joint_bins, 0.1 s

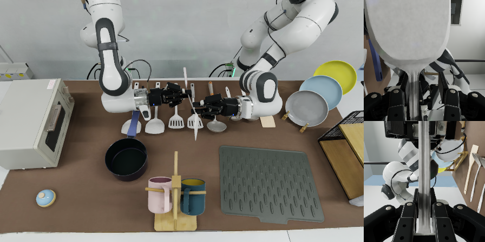R joints 48 12 -32 -129 107 91 -50, 457 10 230, -8 100 6, -1 6 -100, 16. L joints 46 34 -73 -122 -89 127 49, 544 29 243, 8 -99 8, 2 8 100, 42. Camera 1056 -53 883, -58 4 -82, 3 100 2

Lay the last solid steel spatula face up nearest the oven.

128 128 128 128 128 128 128 0 128 128 128 128 128 128 128 123
